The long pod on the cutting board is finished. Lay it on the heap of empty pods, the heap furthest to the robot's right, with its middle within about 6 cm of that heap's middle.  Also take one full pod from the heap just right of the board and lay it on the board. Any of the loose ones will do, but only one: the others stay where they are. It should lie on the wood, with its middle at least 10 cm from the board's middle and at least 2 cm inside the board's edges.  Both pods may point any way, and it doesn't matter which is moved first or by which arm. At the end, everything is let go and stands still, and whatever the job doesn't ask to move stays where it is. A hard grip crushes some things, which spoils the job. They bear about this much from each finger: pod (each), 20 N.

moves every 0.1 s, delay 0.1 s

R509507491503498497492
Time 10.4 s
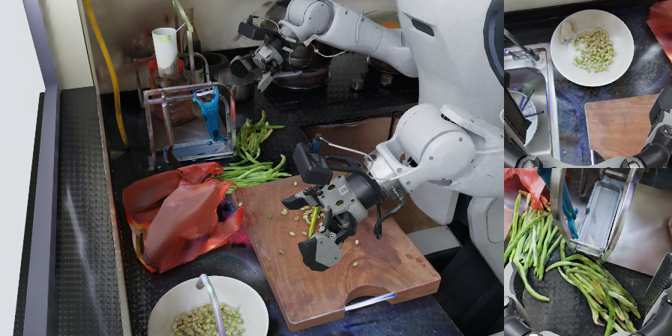C535 R493632537432558455445501584121e611619563 L513627387420558485482501598121e633622417

R518514482505497495492
R529520468508494492480
R537524459510493489485
R540522452510491489475
R540519448510491488483
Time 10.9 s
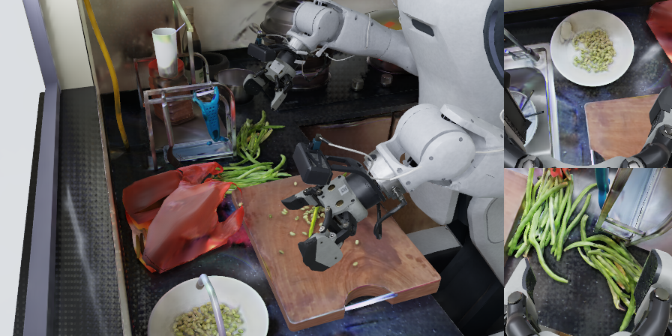C535 R505642525444573460439497579099e614619562 L513627387420558485482501598121e633622417

R539516446511491488474e484505503
R537512443511490489482e472510501
R536510444511489489474
R535508443510490489483
R533510451515488490475e308438555
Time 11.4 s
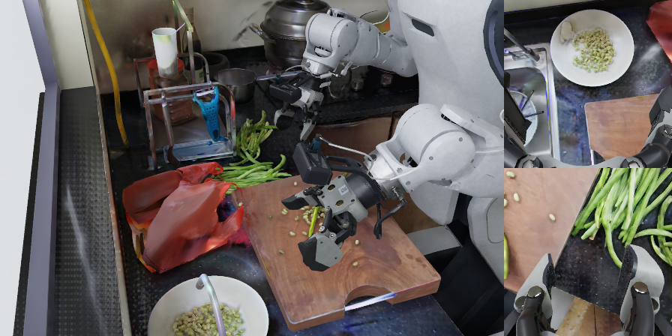C535 R523649501466588467431499572065e603621565 L513627387420558485482501598121e633622417

R532515459519488490483e311423501
R533525463523490488477e334423457
R533534464527491487485e360429426
R520540477527493490491e396442426
R508541486525494494500e428456434
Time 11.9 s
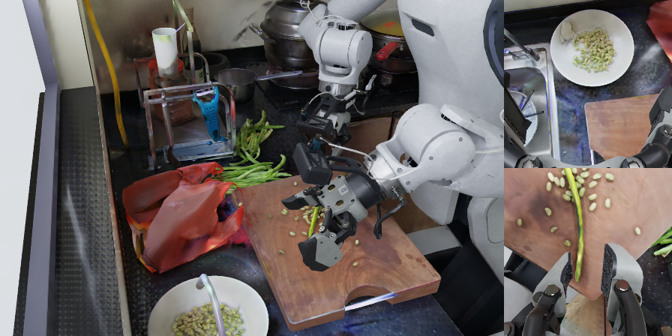C535 R540652475489595470419509558029e548607570 L513627387420558485482501598121e633622417

R494527495516496500500e461471457
R491507497505498503500
R498499499
hold
hold
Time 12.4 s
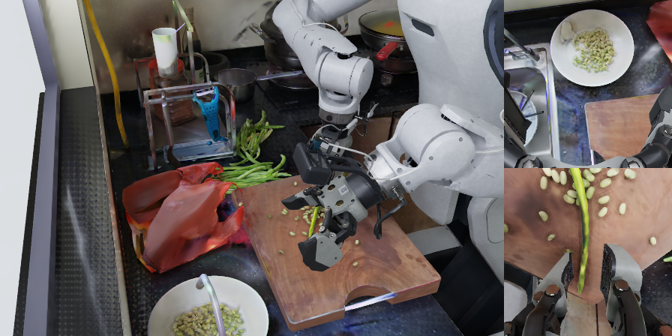C535 R542662471495599491416501555028e530596553 L513627387420558485482501598121e633622417

hold
R500503500
R501505500
R501506500500501500500
R502506500e494492498
R501506500e493490497
R498505501500501501500
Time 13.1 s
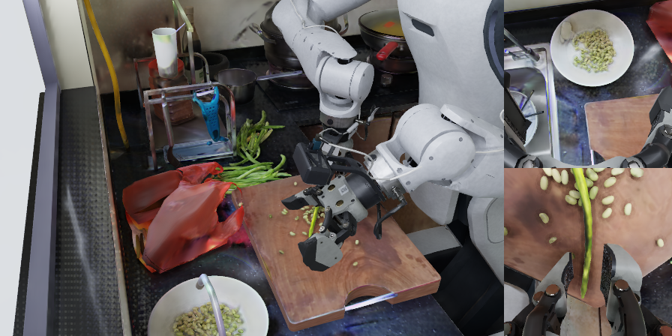C535 R543664471496599490417502556028e530596553 L513627387420558485482501598121e633622417

R499505501
R501506501
R501507501e497496498
R501507501501501500500e497496497
R499506501
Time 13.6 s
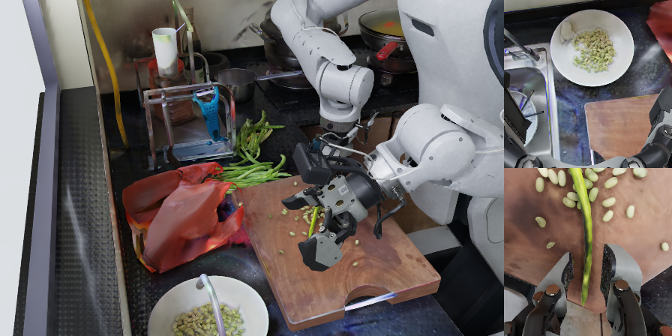C535 R543667472495599491418501557028e529594553 L513627387420558485482501598121e633622417

R500505500500501500500
R501506500
R501506500
R500506500
R500506500
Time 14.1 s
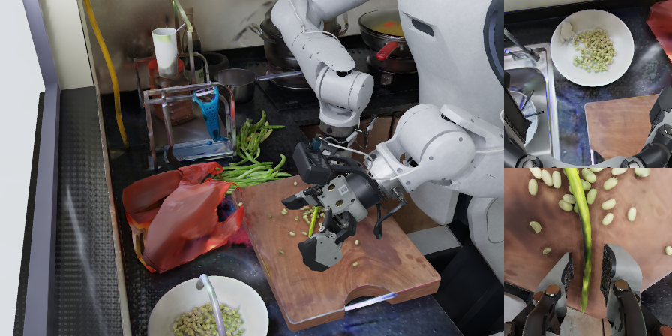C535 R543670472495599491419501558028e529595552 L513627387420558485482501598121e633622417

R500506500e499499499
R500506500e499498499
R499506500
R499507500
R500500500
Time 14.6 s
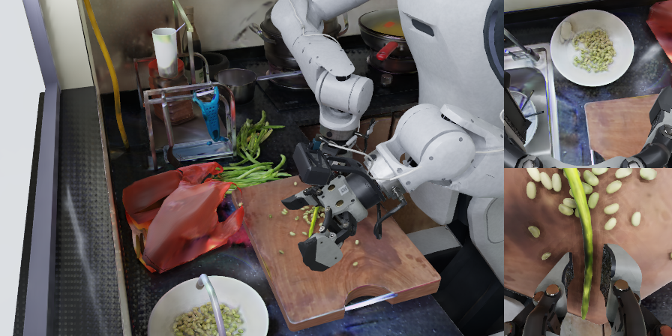C535 R543672471495599491418501558027e529595552 L513627387420558485482501598121e633622417

R500500500
hold
hold
R500500500500500500495
R500500500500500500495
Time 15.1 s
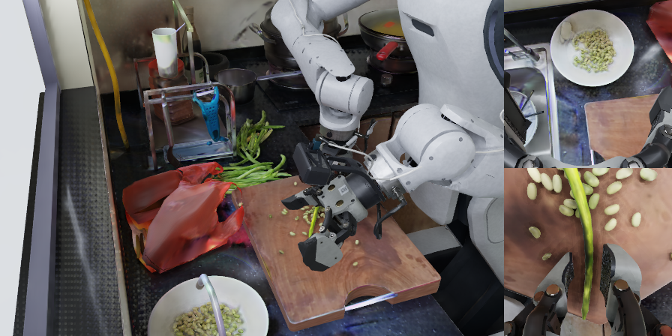C535 R543672471495599491418501558027e529595551 L513627387420558485482501598121e633622417

R500500500500500500492
R500500500500500500492
R500500500500500500492
R500500500500500500492
R500500500500500500494
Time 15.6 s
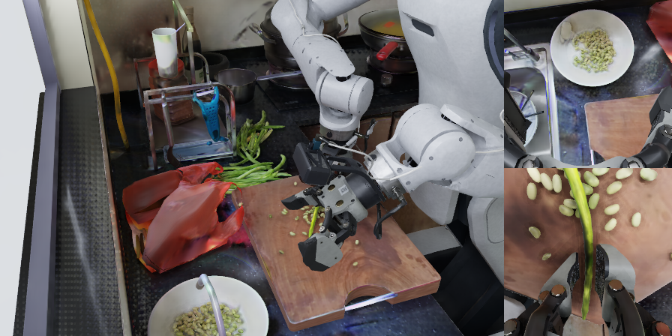C535 R543672471495599491418501558014e529595551 L513627387420558485482501598121e633622417

R500500500500500500495
hold
hold
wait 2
R500500500499500500507
R500493500
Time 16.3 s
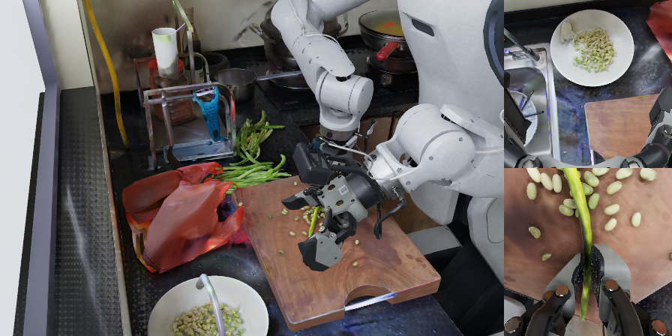C535 R543672471495599491418501558007e529594552 L513627387420558485482501598121e633622417

R500486501
R496470507500492500500
R493459514500484500500
R491471509499489501500
R494489503499497501500
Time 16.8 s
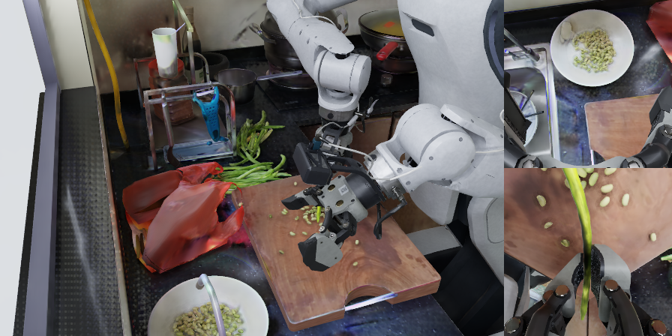C535 R542661474497599490412502547007e526589555 L513627387420558485482501598121e633622417

hold
hold
hold
R493499513500495501500
R484498526500490503500
R473498544501484505500
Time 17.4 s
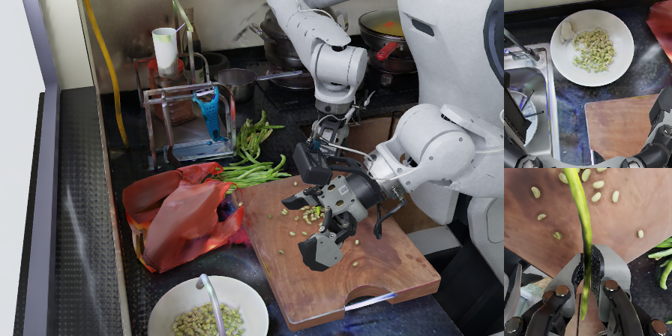C535 R541659476496599490409501542007e526586558 L513627387420558485482501598121e633622417

R466498554502480506500e511468553
R463499561503479506500e519466557
R462499562502478506500
R464500563501488505500
R466501564501498504500
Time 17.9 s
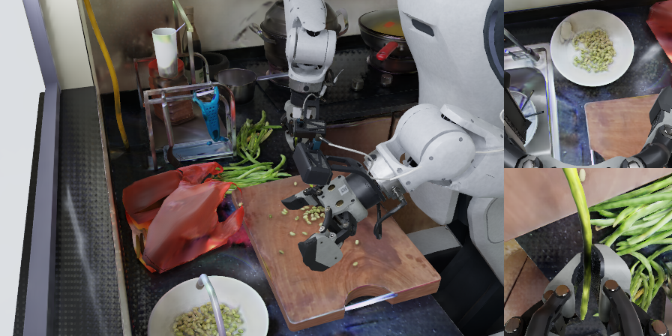C535 R524658503491599489400491503007e535572584 L513627387420558485482501598121e633622417

R468503564501501504500
R468504565501502504500
R468505566501503504500
R469506566501503504500
R470515562501502503500
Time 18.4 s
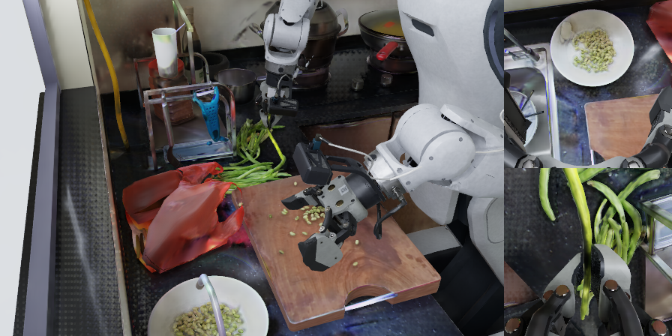C535 R509660533485598488401485500007e553564601 L513627387420558485482501598121e633622417

R471524557501502502500
R480529540
R489528524
R497517508
R499507503
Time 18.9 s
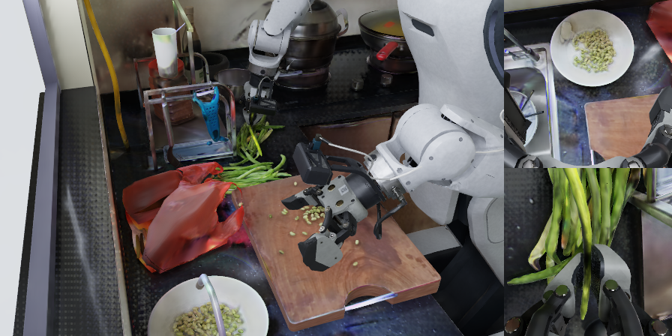C535 R499670552482598489402482502007e558563604 L513627387420558485482501598121e633622417

hold
hold
hold
hold
R500500500500500500520
R500500500500500500520
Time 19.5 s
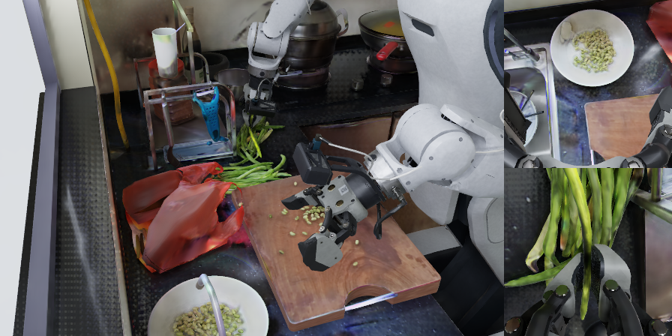C535 R499671552482598490402482502009e557563604 L513627387420558485482501598121e633622417

R504486498500500500514
R508473495
R518471475499501498500
R527477459498502495500
R534488445497501493500
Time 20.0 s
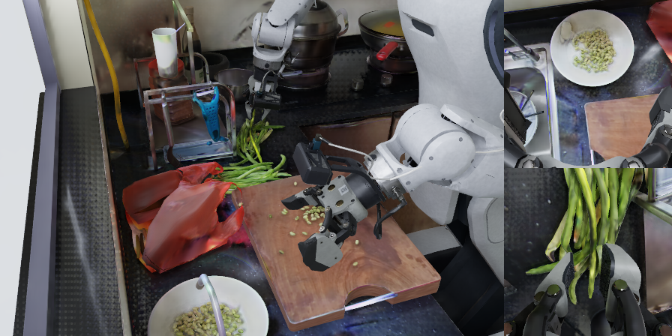C535 R504664547485598490401485504025e559562604 L513627387420558485482501598121e633622417

R534496442497501493500
R533511444497501492500
R532522449498501492500
R523527467499500493500e478524480
R514527482499499495500e488522486
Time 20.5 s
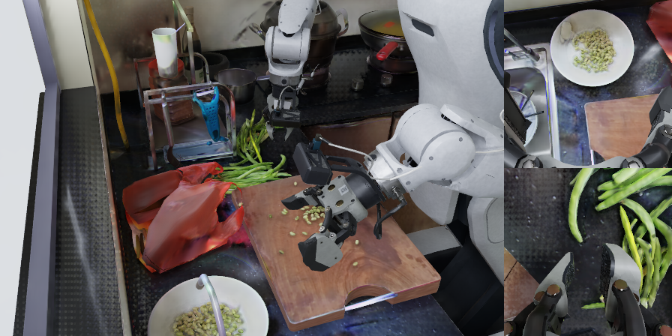C535 R518666524495599487401496510025e547567597 L513627387420558485482501598121e633622417

R506518495500500497500
R503507498
hold
hold
hold
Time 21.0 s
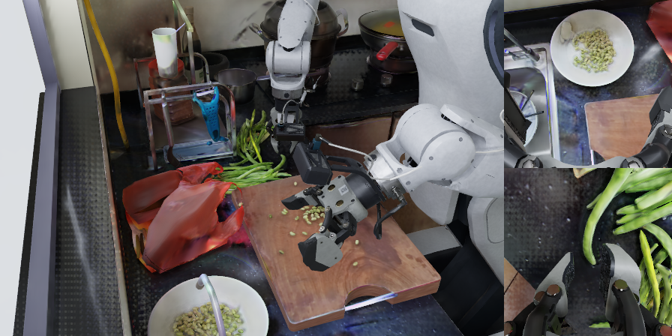C535 R521673519500599486400501509025e544572594 L513627387420558485482501598121e633622417

hold
R501502500
R501504501
R500506501500499500500
R500505501
R501505501
R501505501500499500500
R500507501
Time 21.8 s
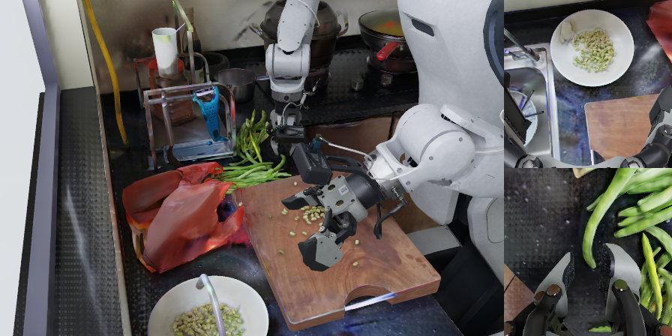C535 R521675520500599486400501508025e544573593 L513627387420558485482501598121e633622417

R500505500
R501505500
R501505500
R501507501
R500505501
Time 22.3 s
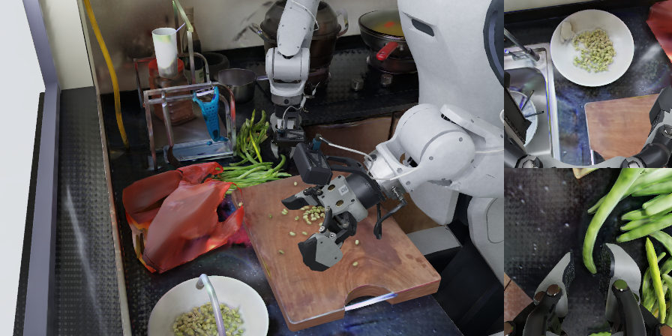C535 R521677520500599486400501507025e543574593 L513627387420558485482501598121e633622417

R500505500
R500505500
R501504500
R500505501
R500506500
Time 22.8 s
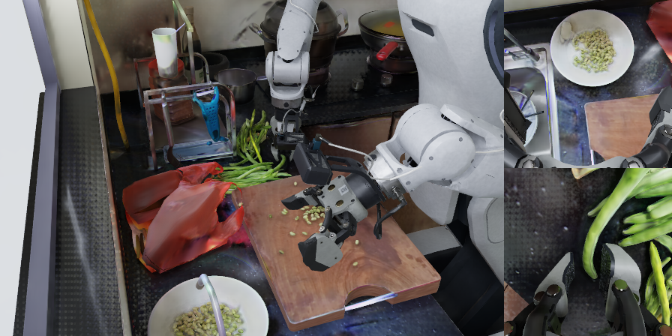C535 R521679520500599486400501507026e543575592 L513627387420558485482501598121e633622417

R500500500
hold
R500500501
R500500501
R501500501500500500495
R501500501500500500495
R500500501500500500492
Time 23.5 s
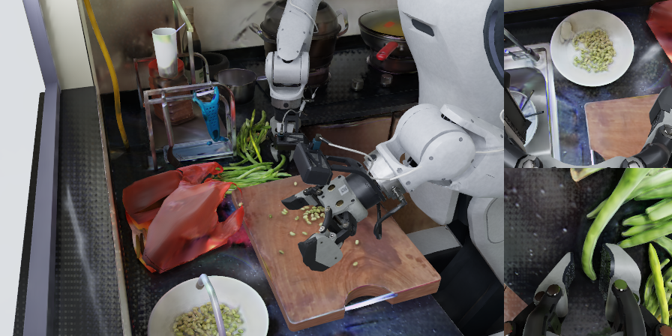C535 R521679520500599486400501507024e543575592 L513627387420558485482501598121e633622417

R500500500500500500492
R500500500500500500492
R500500500500500500493
R500499500500500500494
hold
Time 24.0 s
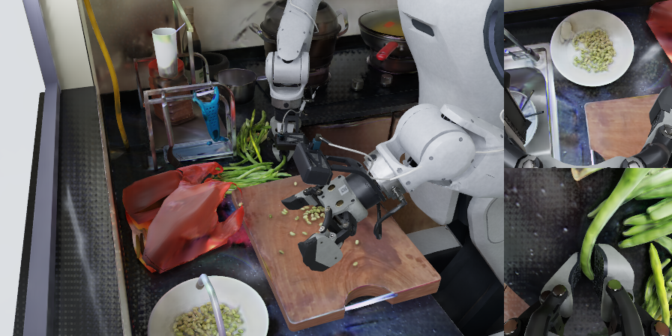C535 R521679520500599486400501507012e543575592 L513627387420558485482501598121e633622417

hold
hold
hold
R502493501
R504485502
R510468505
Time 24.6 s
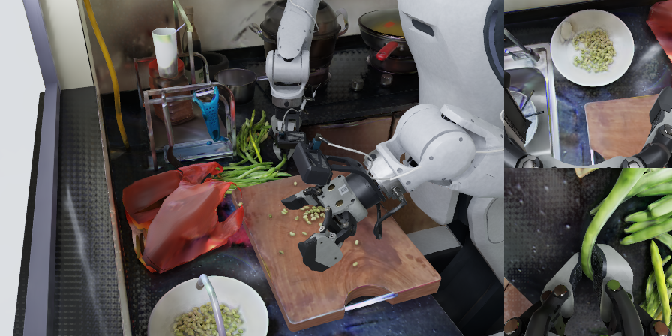C535 R522678520500599486400501507011e544574593 L513627387420558485482501598121e633622417

R516455508
R510469505
R502489502
hold
hold
